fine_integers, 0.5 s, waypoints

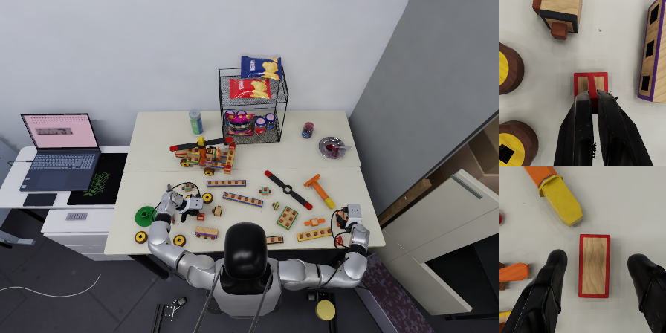R 271 -425 68, 70 0 -71, 0 -100 0, 45. L 293 215 49, -1 -50 -87, -100 3 0, 5. Camera -157 8 1169, 53 -2 -85, -1 -100 2
27123,-42499,6826,-29025,-26,-11940,4457,29343,21476,4851,19014,-19536,5114,518

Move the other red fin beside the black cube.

27143,-42497,6830,-28965,-85,-11962,4562,29575,21902,4122,19327,-19282,5180,0
